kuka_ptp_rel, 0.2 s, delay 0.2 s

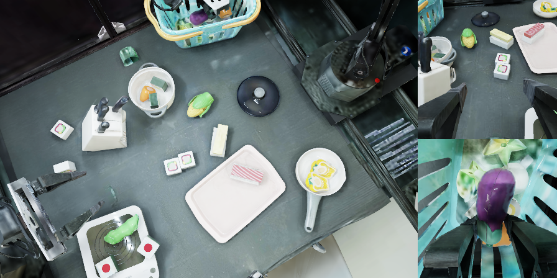R joints -57 15 15 0 59 -56, 329 -256 66, 0 -1 -100, 100 -1 0, 25. L joints -1 -38 79 -15 -26 14, 26 176 164, 9 -95 -29, -100 -8 -4, 60. Camera -112 -10 700, 21 -11 -97, -49 -87 0

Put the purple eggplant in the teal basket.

R: PTP_REL {A1 -0.03, A2 -0.05, A3 0.00, A4 -0.01, A5 0.00, A6 -0.03}
R: GRIP(0.0)
